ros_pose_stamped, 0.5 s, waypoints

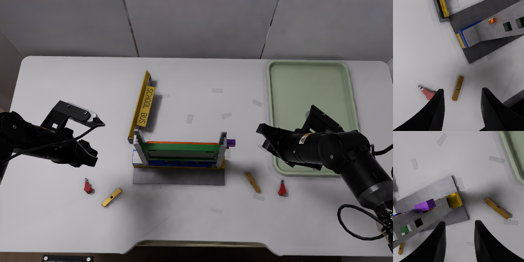R 286 -175 209, 33 31 -89, -36 -83 -42, 24. L 262 248 207, 15 -34 -93, -42 -87 25, 32. Camera 32 2 929, 37 0 -93, 2 -100 1
right_pose: {position: {x: 0.2862, y: -0.1749, z: 0.2087}, orientation: {x: -0.948, y: 0.218, z: -0.129, w: 0.194}}
right_gripper: {position: 0.0242}
left_pose: {position: {x: 0.2622, y: 0.2485, z: 0.2069}, orientation: {x: 0.961, y: -0.201, z: 0.109, w: 0.153}}
left_gripper: {position: 0.0322}

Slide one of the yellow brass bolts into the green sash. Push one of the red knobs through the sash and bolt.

right_pose: {position: {x: 0.2660, y: -0.1996, z: 0.1547}, orientation: {x: -0.970, y: -0.032, z: -0.224, w: 0.093}}
right_gripper: {position: 0.0251}
left_pose: {position: {x: 0.2132, y: 0.2995, z: 0.0756}, orientation: {x: 0.996, y: -0.066, z: 0.028, w: 0.059}}
left_gripper: {position: 0.0315}
